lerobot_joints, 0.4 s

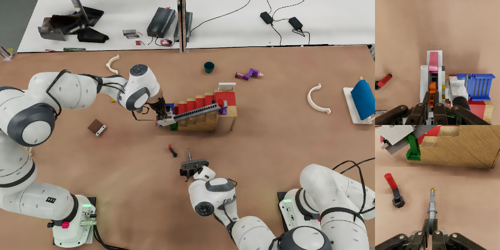R joints -31 -58 121 -140 4 173 92, 210 -26 36, 72 11 -68, 14 -99 -1, 9. L joints -13 22 -30 -121 3 146 -131, 433 103 126, -3 -19 -98, 100 -1 -3, 9. Camera -157 -10 1206, 44 0 -90, -2 -100 -1
{"right_j1.pos": -31.3, "right_j2.pos": -57.7, "right_j3.pos": 120.6, "right_j4.pos": -139.7, "right_j5.pos": 4.4, "right_j6.pos": 173.2, "right_j7.pos": 92.2, "right_grip.pos": 10, "left_j1.pos": -13.2, "left_j2.pos": 22.2, "left_j3.pos": -30.2, "left_j4.pos": -121.0, "left_j5.pos": 2.9, "left_j6.pos": 145.9, "left_j7.pos": -131.3, "left_grip.pos": 10}

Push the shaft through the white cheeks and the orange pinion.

{"right_j1.pos": -29.5, "right_j2.pos": -52.4, "right_j3.pos": 116.2, "right_j4.pos": -140.5, "right_j5.pos": 3.3, "right_j6.pos": 169.2, "right_j7.pos": 88.4, "right_grip.pos": 0, "left_j1.pos": -13.2, "left_j2.pos": 22.2, "left_j3.pos": -30.2, "left_j4.pos": -121.0, "left_j5.pos": 2.9, "left_j6.pos": 145.9, "left_j7.pos": -131.3, "left_grip.pos": 0}
